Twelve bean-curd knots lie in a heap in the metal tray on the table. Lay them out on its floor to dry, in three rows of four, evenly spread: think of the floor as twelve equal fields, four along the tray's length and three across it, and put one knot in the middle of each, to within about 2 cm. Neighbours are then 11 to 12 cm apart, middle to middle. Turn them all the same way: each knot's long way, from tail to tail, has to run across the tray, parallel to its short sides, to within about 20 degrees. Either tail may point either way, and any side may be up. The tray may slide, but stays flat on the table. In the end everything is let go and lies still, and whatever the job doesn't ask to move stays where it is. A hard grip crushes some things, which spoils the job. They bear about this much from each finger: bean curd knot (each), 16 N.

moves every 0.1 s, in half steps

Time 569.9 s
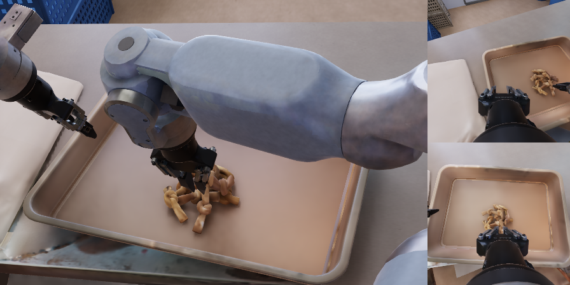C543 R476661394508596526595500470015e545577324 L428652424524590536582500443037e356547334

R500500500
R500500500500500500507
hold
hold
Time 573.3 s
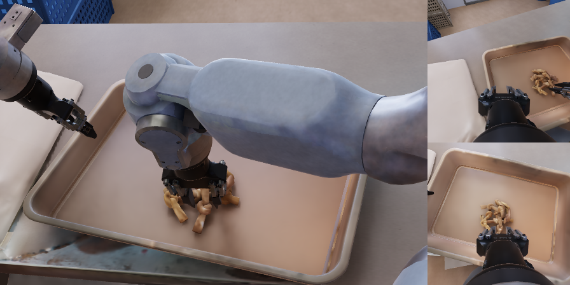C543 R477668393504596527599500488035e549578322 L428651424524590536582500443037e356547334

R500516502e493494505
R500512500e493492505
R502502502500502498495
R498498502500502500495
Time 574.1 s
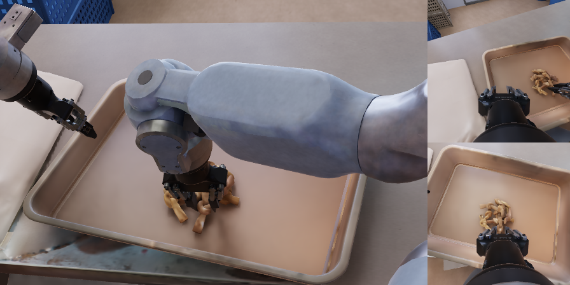C543 R477670393504596526599499488026e548577323 L428651424524590536582500443037e356547334

R500500500500500500494
R500500500500500500494
R500500500500500500494
R500500500500500500494
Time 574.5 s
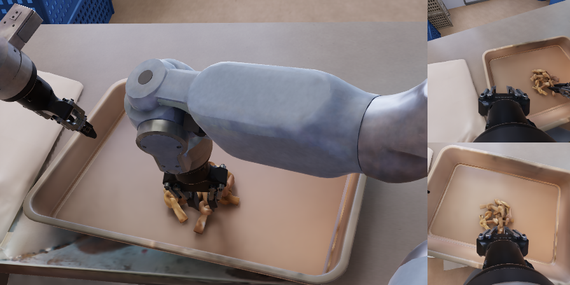C543 R477670393504596526599499488021e548577323 L428651424524590536582500443037e356547334

R500500500500500500495
R500500500500500500507
hold
hold
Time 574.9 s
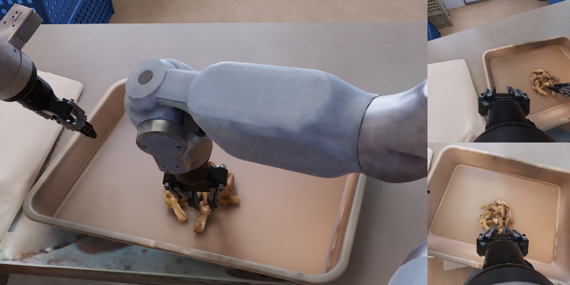C543 R477670393504596526599499488021e548577323 L428651424524590536582500443037e356547334

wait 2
R500476500
R500454500
R516422491502502500500
R534406477502506500500
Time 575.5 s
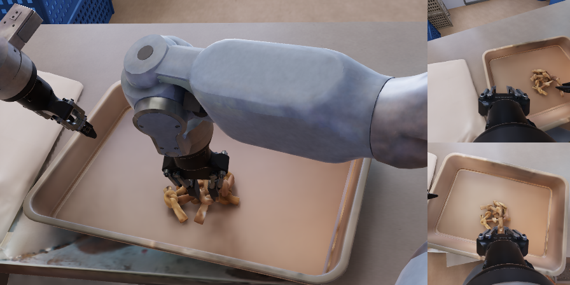C543 R480660391505597526599499486021e552572320 L428651424524590536582500443037e356547334

R564434455502508500500
R587472434502506500500
R602500418498508500500
R598500419500508500500
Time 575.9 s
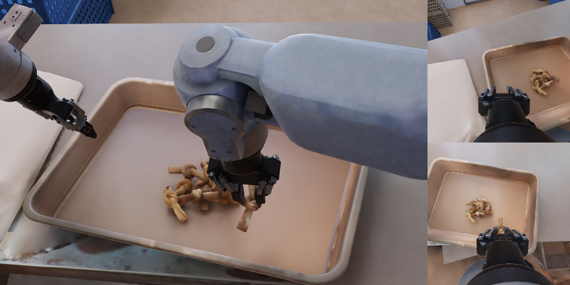C543 R499654378506596526598499479021e567569307 L428651424524590536582500443037e356547334

R589522427500506500500
R578544431500506500500
R542556455
R510554480498502500500
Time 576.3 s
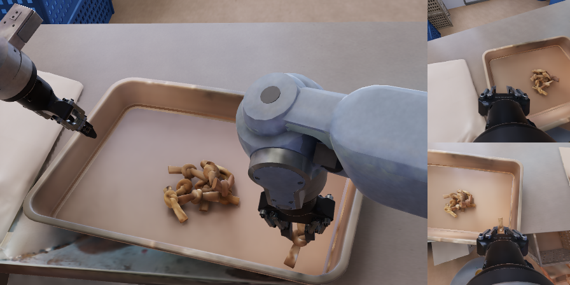C543 R512662368507596526597499476021e577570294 L428651424524590536582500443037e356547334

R497530495
R502512498
hold
hold
R498518502
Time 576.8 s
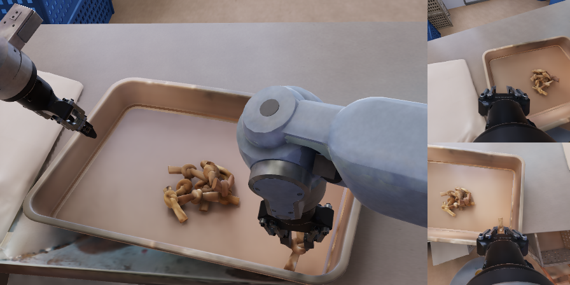C543 R512665368507596526597500475021e577572294 L428651424524590536582500443037e356546334

R497534505
R498538502 Le516472501
R500530502 Le523462502
R500516498500502500515 L494498501
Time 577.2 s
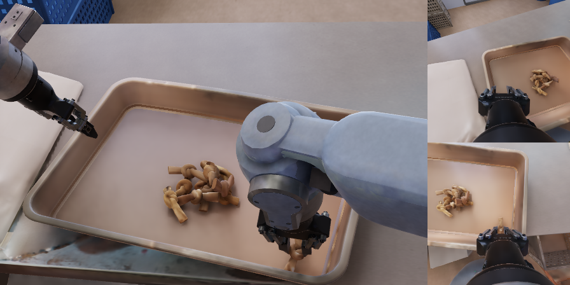C543 R511670369507596526597500475022e576574296 L429651424525590536582500443037e358543335

R501508496500502500515
R500502498500500498512
hold
hold
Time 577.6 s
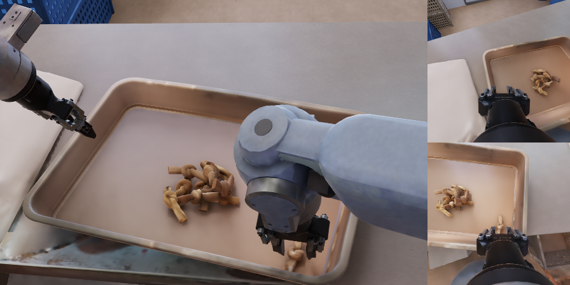C543 R511671368507596526597499475036e575574296 L428652424524590536582500443037e358542334

hold
hold
hold
R500482500 L516500487498490498500
